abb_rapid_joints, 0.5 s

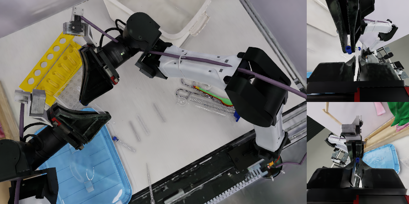R joints 30 123 86 55 -73 67, 333 91 260, -24 97 10, 61 23 -76, 11. L joints -13 81 37 43 64 -45, 281 74 230, 23 -97 -1, -67 -17 72, 10. Camera 156 9 757, 18 -10 -98, -47 -88 1
T_ROB_R: MoveAbsJ [30.4,123.5,85.8,55.1,-72.7,66.7], vmax, fine, tool0;
T_ROB_R: g_MoveTo 11.3;
T_ROB_L: MoveAbsJ [-12.6,81.4,37.2,42.7,63.9,-44.6], vmax, fine, tool0;
T_ROB_L: g_MoveTo 10.4;

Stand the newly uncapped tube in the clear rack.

T_ROB_R: MoveAbsJ [29.5,130.8,92.4,78.8,-75.9,87.4], vmax, fine, tool0;
T_ROB_R: g_MoveTo 0.0;
T_ROB_L: MoveAbsJ [-12.7,81.6,37.6,41.5,63.3,-44.6], vmax, fine, tool0;
T_ROB_L: g_MoveTo 0.0;
